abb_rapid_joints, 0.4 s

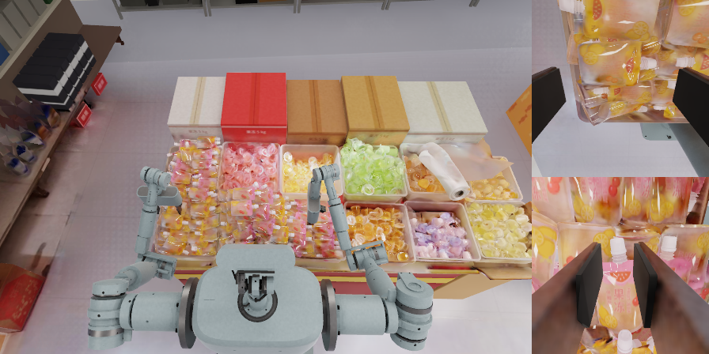R joints 142 -90 -106 -72 16 126 112, 458 -204 197, -17 -1 -99, -98 7 17, 24. L joints -119 -86 104 -112 -11 133 -18, 466 415 270, 1 1 -100, -1 -100 -1, 88. Camera -129 -34 1527, 52 2 -85, 2 -100 -2
T_ROB_R: MoveAbsJ [142.3,-90.0,-106.1,-72.1,15.7,126.5,112.3], vmax, fine, tool0;
T_ROB_R: g_MoveTo 24.4;
T_ROB_L: MoveAbsJ [-118.9,-86.3,103.8,-112.2,-10.9,133.0,-18.5], vmax, fine, tool0;
T_ROB_L: g_MoveTo 87.7;

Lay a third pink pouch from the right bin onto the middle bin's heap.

T_ROB_R: MoveAbsJ [139.2,-89.3,-106.5,-71.5,15.7,122.1,111.6], vmax, fine, tool0;
T_ROB_R: g_MoveTo 22.3;
T_ROB_L: MoveAbsJ [-118.8,-86.5,104.1,-112.3,-10.8,133.0,-18.6], vmax, fine, tool0;
T_ROB_L: g_MoveTo 87.5;
